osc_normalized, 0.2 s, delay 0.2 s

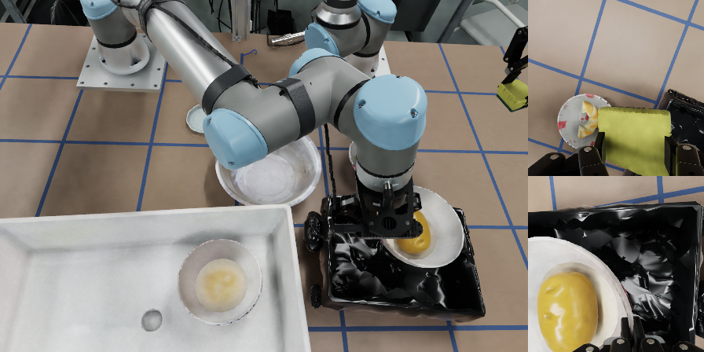R 630 266 224, 4 29 -96, -8 -95 -29, 6. L 435 506 366, 0 0 -100, 94 35 0, 47. Camera 870 18 798, -50 6 -86, 1 100 6

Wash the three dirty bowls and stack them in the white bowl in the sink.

[0.001, -0.003, 0.002, 0.000, 0.000, 0.000, 1.00, 0.000, 0.000, 0.000, 0.000, 0.000, 0.000, 0.84]
